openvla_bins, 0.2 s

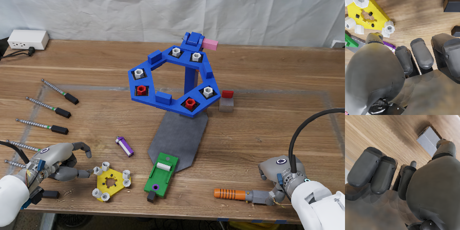R 259 201 842, 14 61 78, -6 79 -61, 57, tips -37 -133 237, -33 -202 239, -7 -141 131, 15 -145 126, 32 -144 124. L -237 140 889, 47 42 78, -29 -76 58, 39, tips -50 136 239, -49 184 239, -18 134 146, 1 139 144, 16 150 121. Camera 853, 1 -61 -79

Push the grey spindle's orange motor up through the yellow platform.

128 128 128 128 128 128 157 128 128 128 128 128 128 128 128 128 128 128 128 128 128 128 128 128 128 128 128 128 113 128 128 128 128 128 128 128 128 128 128 128 128 128 128 128
